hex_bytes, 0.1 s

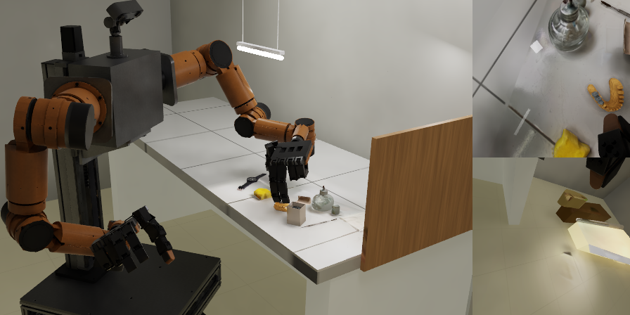R -207 735 1211, 72 64 -27, 35 0 94, 150, tips -94 -46 167, -184 -207 115, -160 -231 111, -37 -90 42, -19 -109 35. L 160 778 1794, -2 100 8, 30 8 -95, 89, tips -95 66 156, -131 159 152, -107 178 149, -37 91 43, -18 109 36. Camera 854, 0 34 94, 100 0 0

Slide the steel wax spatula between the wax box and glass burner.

8008008008008008000008008008008008008008008008008008008008008008007EB8227A18A67FF77D53C8007F180A7D882A7EE7D782E7EE800800800800800800
